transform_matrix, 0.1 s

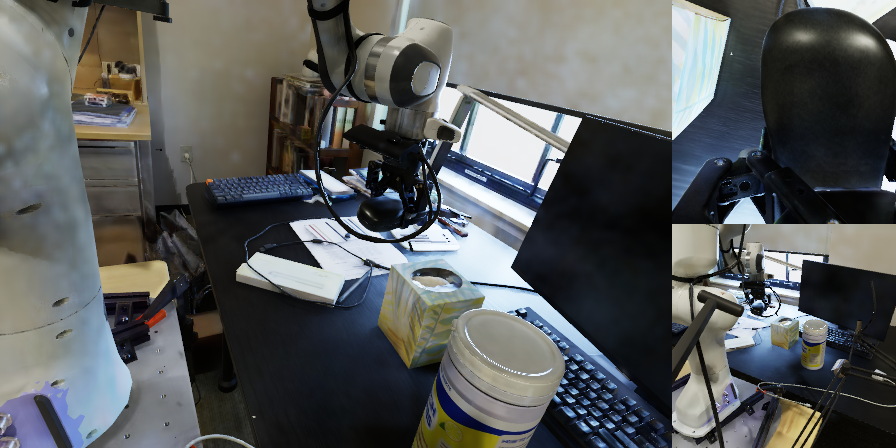R 534 156 164, 0 1 -100, -21 98 1, 72. Camera 85 -369 455, 48 77 -43, 87 -47 14
matrix: -0.978 -0.207 0.000 0.534 -0.207 0.978 0.008 0.156 -0.002 0.007 -1.000 0.164; gripper: 0.072

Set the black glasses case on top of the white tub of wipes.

matrix: -0.978 -0.207 -0.005 0.518 -0.207 0.978 0.000 0.119 0.005 0.001 -1.000 0.220; gripper: 0.032
